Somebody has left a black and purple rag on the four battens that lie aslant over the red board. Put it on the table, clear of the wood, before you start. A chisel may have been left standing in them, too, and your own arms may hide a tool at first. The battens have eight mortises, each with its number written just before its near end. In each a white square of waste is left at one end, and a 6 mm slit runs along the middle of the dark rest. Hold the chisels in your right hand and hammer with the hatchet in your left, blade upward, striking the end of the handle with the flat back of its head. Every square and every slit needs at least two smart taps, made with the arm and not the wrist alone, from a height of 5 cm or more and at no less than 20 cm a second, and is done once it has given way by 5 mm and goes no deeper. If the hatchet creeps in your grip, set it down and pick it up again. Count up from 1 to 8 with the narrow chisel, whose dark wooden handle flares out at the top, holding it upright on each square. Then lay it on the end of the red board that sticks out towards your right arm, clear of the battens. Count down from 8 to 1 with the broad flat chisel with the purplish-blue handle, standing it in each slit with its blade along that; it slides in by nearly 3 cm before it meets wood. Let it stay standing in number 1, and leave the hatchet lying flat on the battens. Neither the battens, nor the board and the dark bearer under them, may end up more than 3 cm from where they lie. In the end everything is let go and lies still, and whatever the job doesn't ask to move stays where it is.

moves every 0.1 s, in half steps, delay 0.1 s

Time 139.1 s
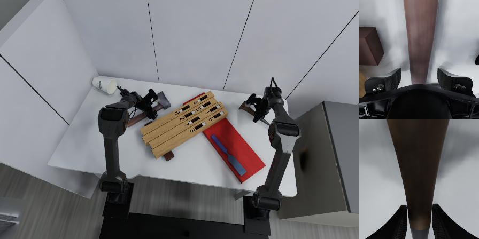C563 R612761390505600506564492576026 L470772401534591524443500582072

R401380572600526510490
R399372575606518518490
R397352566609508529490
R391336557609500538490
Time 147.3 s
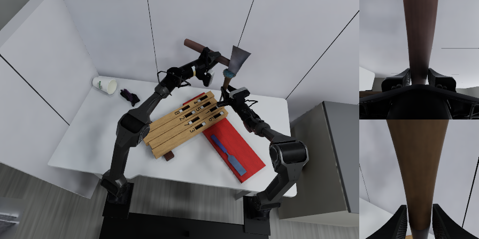C563 R558713403459512590591499541026 L546678415583506556505400502034

R497510503 L472348466520500478490
R497508503 L472348466520498478490
R499506501 L472360469519498479490
L476388473515500484490
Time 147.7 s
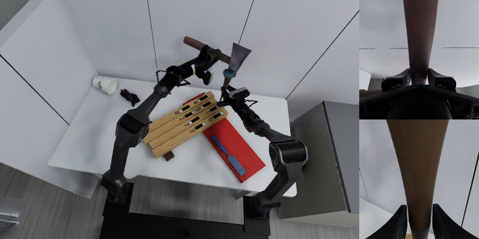C563 R558714404460512591591499541026 L545671414583501556502400499034

L484430482508500488490
L494478495
L503516506
L508532510496500504490
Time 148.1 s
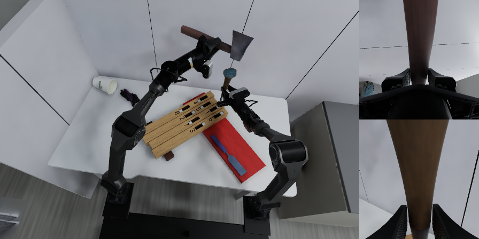C563 R558714404460512591591499541026 L542655411582490556493401492034

L506530508496500504490
L503522506
L503510503
hold
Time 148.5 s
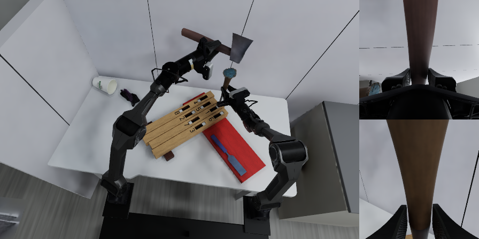C563 R558714404460512591591499541026 L543659412582493557495400495034

L500492497
L497492497
L498492496
L500492497
L499492499
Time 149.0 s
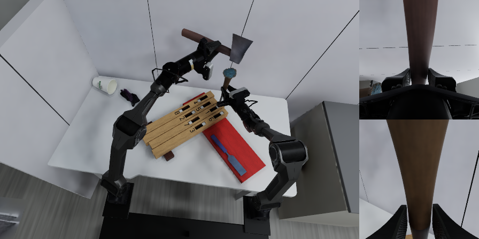C563 R558714404460512591591499541026 L543660412582493557496400495034

L499492499
L500492497
L499492499
L499494499
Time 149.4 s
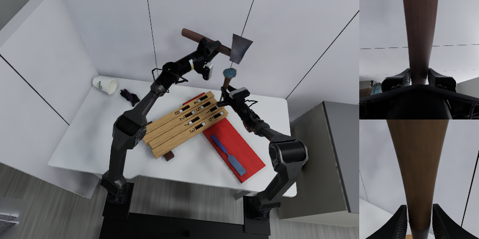C563 R558714404460512591591499541026 L543660412582493557496400494034

L500494497
hold
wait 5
L500554506489500506490
R500498500 L501608511479500514490
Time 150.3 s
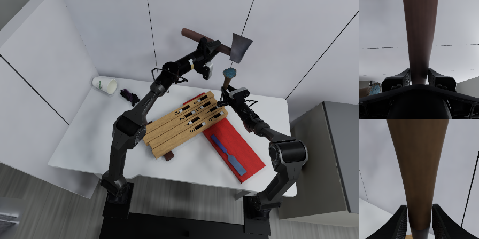C563 R558714404460512591591499541026 L543659412582493557495400494034

L505666515468500523490
L509708522462500527490
R500502500 L505604513482500514490
R500504500497500500490 L499488501504500498490
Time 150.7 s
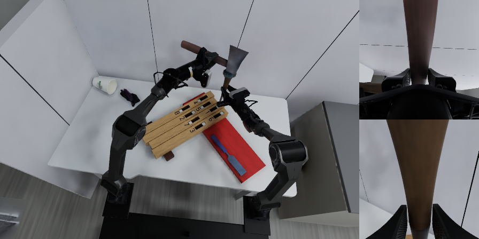C563 R558714404460512591591499541026 L543678412582508557503400509034

L494396492526500489490
R500502500 L492344485535500483490
L495428490515500492490
L500536497492502503490
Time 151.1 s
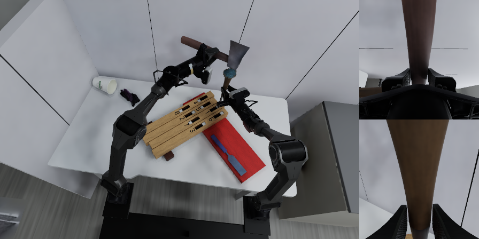C563 R558714404460512591591499541026 L543667413582499558499400499034

L509652511470502518490
L518734525457502529490
R500502500 L512634519478502518490
R500504500 L504498504504500501490
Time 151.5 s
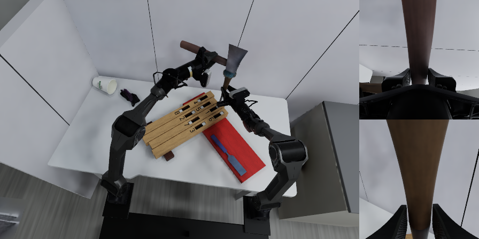C563 R558715404460513591591500540026 L543679413582508557502401510034

L495386490529500492490
L494334483539502484490
L498424487518502492490
L503536494493502505490
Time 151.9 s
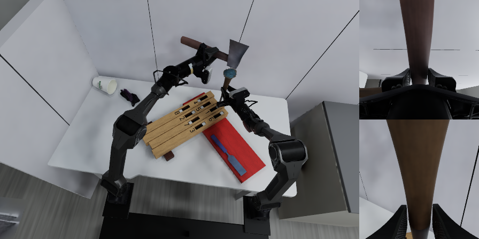C563 R558715404460513591592500540026 L542667413581498558499400499034

L510654509471502520490
L519736523456502530490
R499494499 L515634516477502517490
R500490497503498500490 L506498500503502500490
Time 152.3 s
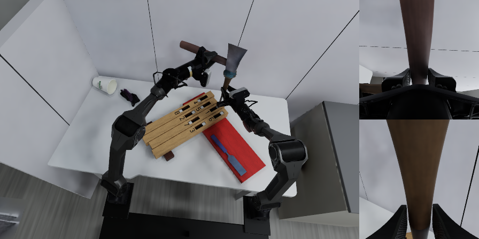C563 R558715404460513591592500540026 L542679413581508558503401510034

R497488497 L499410489522502493490
R498488496 L498384485529502492490
R501488499 L498410485519502491490
R501488499 L499452489511502494490
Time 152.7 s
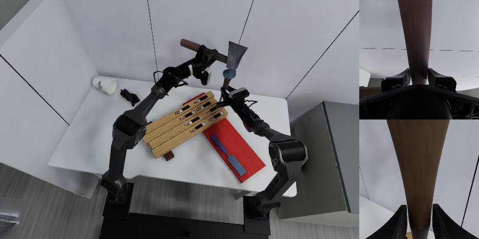C563 R558715404459513590591499541026 L542670413581501558500400502034

R501488499 L505492494
R503488500 L508516500
R503490500 L509522502
R503494500 L510522501
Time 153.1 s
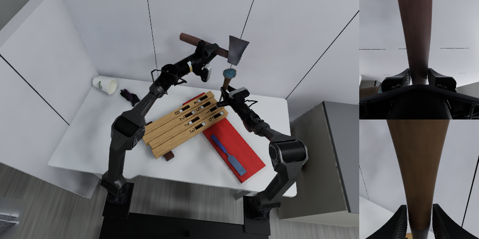C563 R558715404459513590591500541026 L541664412581497558498400498034

R503496500 L508520500
L507516498
L504510498
L503504500
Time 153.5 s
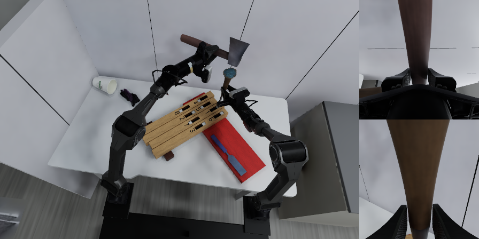C563 R558714404459512590591500541026 L542666413581498558499400499034

hold
hold
L500496497
L499496499
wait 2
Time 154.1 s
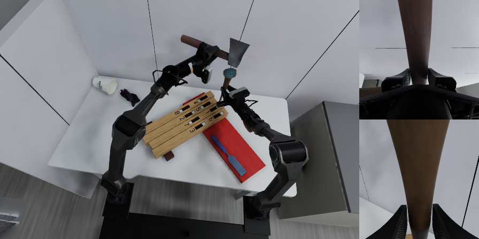C563 R558714404459512590591500541026 L543667413582498558499400499034

hold
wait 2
R500484494504500501490 L497472497506500497490
R499468489507500501490 L496444496511500494490
R501452484510500501490 L496444496511500494490
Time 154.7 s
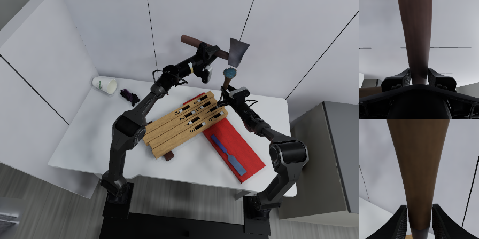C563 R558713403459511590591499541026 L543666412582497558498400498034

R502442480513500501490 L496454496510500495490
R476460478508494500490 L473472494508504500490
R449480478503486500490 L450482492507506504490
R407498472499476499490 L414486484509512508490
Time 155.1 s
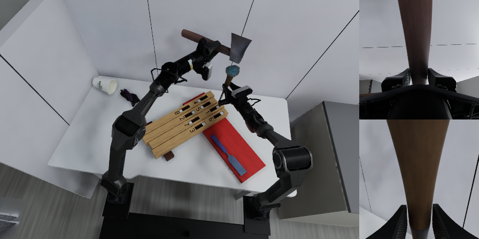C563 R557704401458505590590498542026 L542659411583493555496400494034

R380506466497468497490 L387486481510512509490
R365514466497464497490 L374492477510514509490
R363526472493464496490 L374498475512514508490
R389538482491472495490 L401508478506512505490
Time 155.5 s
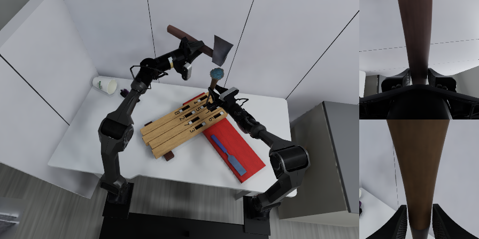C563 R538703395442505581581497558026 L523657407588495548501401488034

R412542490491480495490 L428514483503510503490
R450534498493490496490 L466514490499506499490
R479524502494496497490 L487512496
R495514506 L497510503496500496490
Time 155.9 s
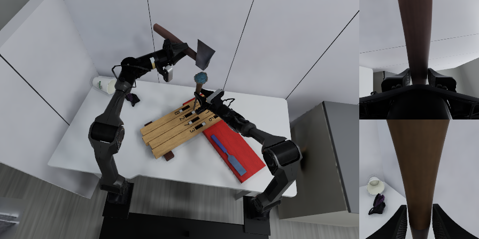C563 R524708392433508574574498568026 L511657404590496543503401484034

R497510506 L499508507496500496490
R499510507 L498508509496498496490
R499512507 L498508509496498496490
R499510504 L498508509
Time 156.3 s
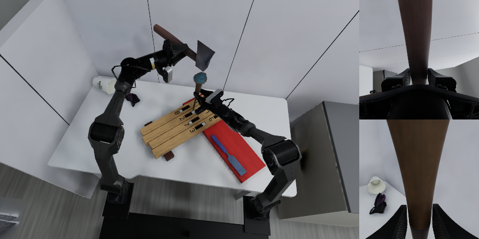C563 R524708392432508573573498568026 L511657404591496542503401485034

R500508503 L499506507
L499504507
L497504506
L499504504
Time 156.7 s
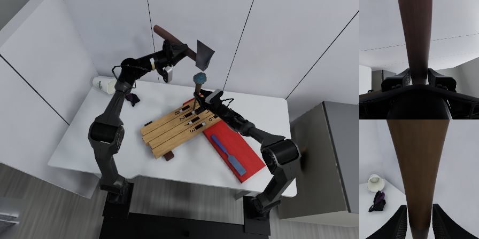C563 R524709393433510573574498568026 L511657404591495542502401486034

L500504503
hold
hold
hold
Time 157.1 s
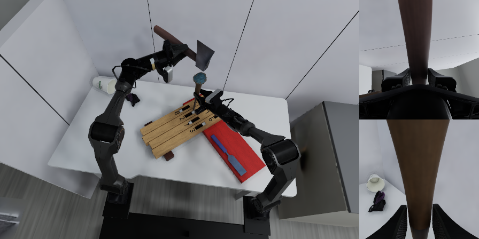C563 R524709393433510573574498568026 L511658404591496542502401486034

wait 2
R500508503499500499490
R499518507496500499490 L500500500501500501490
R499524507 L500500500503500503490
R500526508494502497490 L501502501
R500520506 L501502501504500504490
R500514506 L501502501506500505490
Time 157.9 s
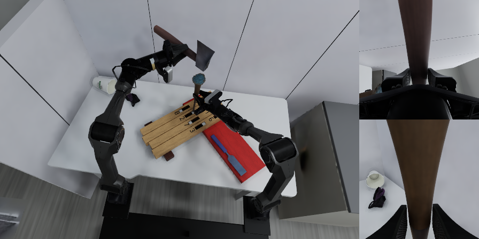C563 R523713394433512573574499568026 L511658404591496542502401486034

R502504504 L503554506489500509490
L503608511474502511490
L506670517457502512490
L508710521447502514490
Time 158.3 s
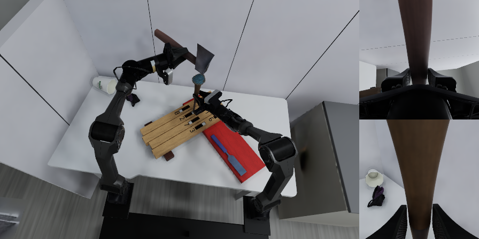C563 R523714394433513573574500567026 L512666405591501542505400493034

R500500500 L502596510476500508490
R499504501 L497462494511500499490
L496374480544500499490
R500498500 L495320473556500495490
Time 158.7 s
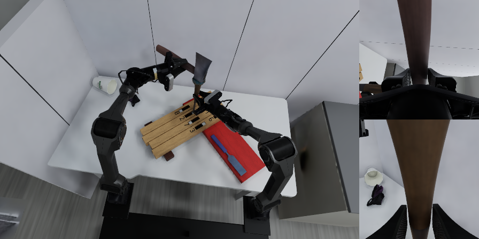C563 R524715394434514574574500567026 L512680407590509543507400506034

L499408477525502496490
L504524487490504502490
L507650504459504509490
L511732518438504514490
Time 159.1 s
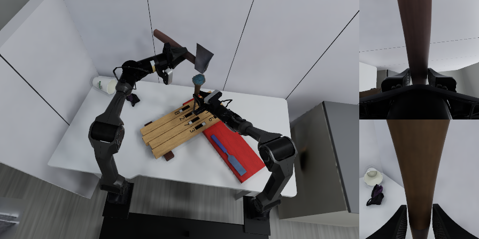C563 R524715394434514574574500567026 L511666405590501544505400492034

R500500500 L508616510471504508490
L502460491511502499490
R500500500500500500490 L500500500500500500490
L500500500500500500490
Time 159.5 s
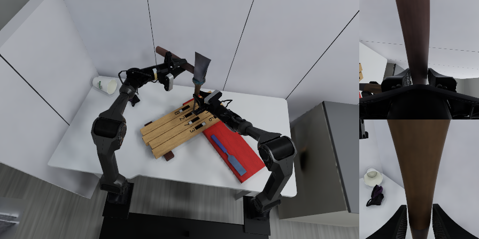C563 R524715395434513574574500567026 L511682408590510543506401510034

L503504497
L503504497
L503502494
R500498497 L505468488507504498490
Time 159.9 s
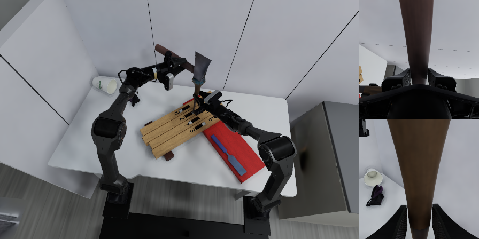C563 R524715395434513574574500567026 L511682409589510544506401510034

R501492496501500501490 L508436483517506496490
R501494496 L507408477525506496490
R500494497 L507388471532506494490
R501494496 L507380463534508496490
R501494496 L507380457535508497490
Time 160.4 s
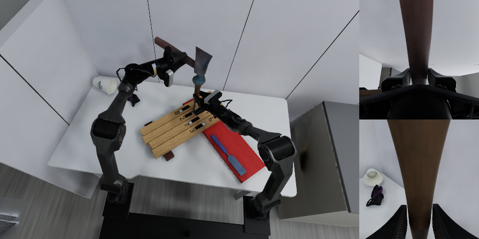C563 R524715395434513574574500567026 L511671408589504545504400499034

R500494497 L508416461525508499490
R500494497 L507452471514506499490
R500498497 L511544488490506505490
R499502499499500499490 L513620504469504510490
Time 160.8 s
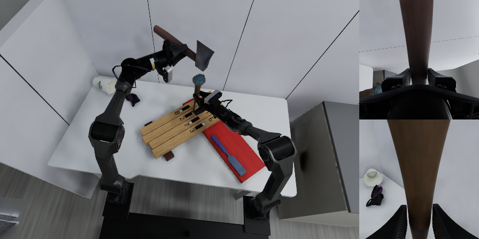C563 R524715395434513574574500567026 L511659405590497543502401488034

R499502499 L515688511452504513490
L515728513443504515490
R501498499 L509596502478504507490
R500498497500500500490 L504444487515502498490
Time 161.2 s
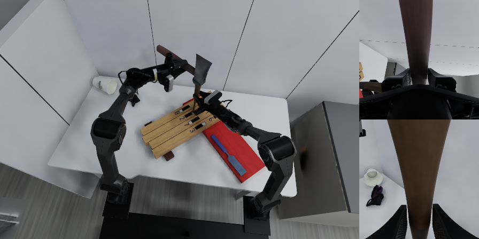C563 R524715395434513574575500567026 L512683406590510542505401513034

R498494496 L502396480541504505490
R498492496 L502370477544502499490
R498494496 L502394477531504496490
R500496497 L502434480518504495490
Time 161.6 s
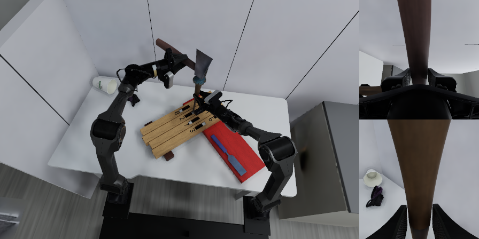C563 R524715395434513574575500567026 L512672406590505543506400499034

R500498497 L505472486507502498490
L505492491
L504494493
L504494493
L504494493
L504496493
L503496494
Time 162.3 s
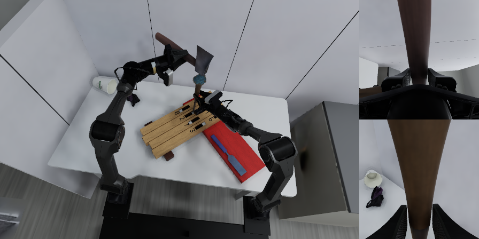C563 R524714394434512574575500567026 L512666405591502542505400494034

L501496496
hold
hold
hold
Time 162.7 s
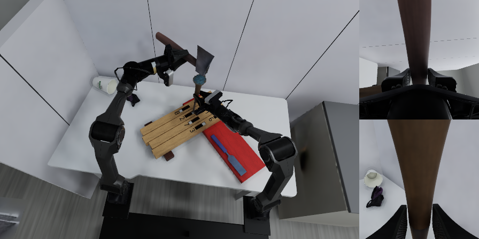C563 R524714394434512574575500567026 L512666404591501542504400493034

hold
R500484494503500500490 L500472497508500497490
R501468490506500503490 L497442494517500496490
R504452484509500502490 L497440494517500496490
R506444484510500504490 L497446494515500495490
R523462469507500501490 L515464478510506495490
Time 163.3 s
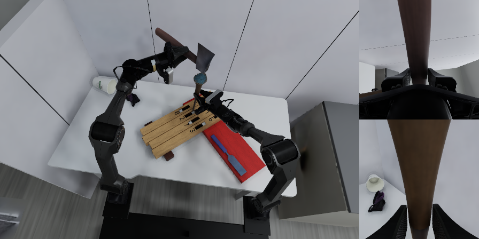C563 R524709392433509574574499567026 L512660404591498542504401487034

R535482456 L534476463507512498490
R551510438498500496490 L558488439504520498490
R563526428 L574494422501526499490
R561532439496502496490 L570502426500526500490
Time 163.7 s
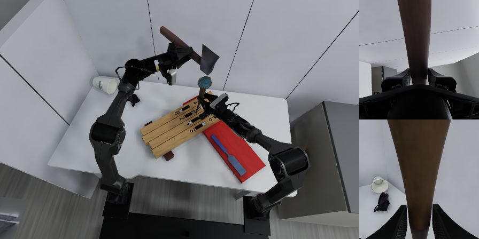C563 R529705383432507573573496568026 L518657398593496536502401484034

R550532451496502496490 L558506439497522500490
R530520476 L531506469497512500490
R517510494 L511506491
R510502504 L499504504
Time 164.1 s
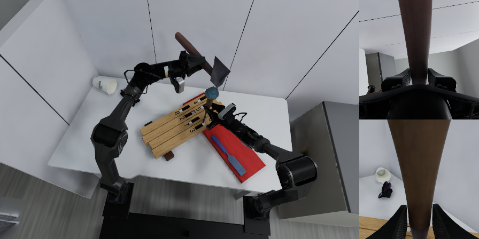C563 R536710375432511573573496568026 L527657388597496524500401484034

R509500505 L496504507
R509502505 L496502507
R509502505 L496502507
R506502505 L496502507
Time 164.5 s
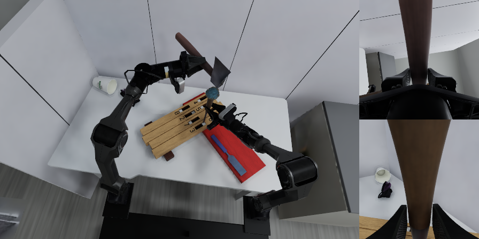C563 R536709375432510573573496568026 L527657388597497524500401484034

R503504503 L497502506
L499502504
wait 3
R497512503497500500490 L499500501
R496522507493500499490 L497500503500498500490
R496528507493500499490 L497500503
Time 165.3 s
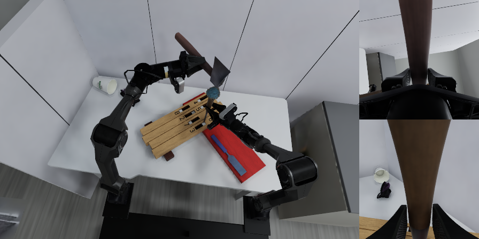C563 R537710375433510573573496568026 L527658388597497524501401485034

R496526510493500499490 L496500504
R498520509 L497498503503498500490
R498514509496500499490 L497498503
R499504507 L502554510489500506490
